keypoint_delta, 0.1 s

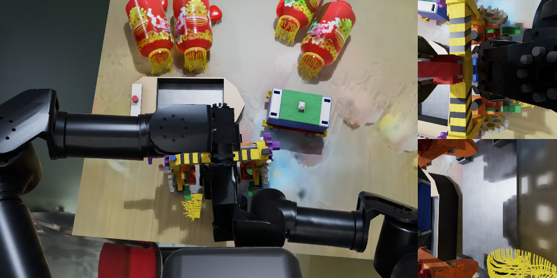R 22 1049 198, -5 74 67, -100 0 -6, 50. L 22 917 217, 0 99 16, -100 1 -5, 23. Camera 1162, 0 97 24, 100 0 0

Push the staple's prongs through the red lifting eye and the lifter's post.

R500500499458499498542499504 L500500504483500502514500504
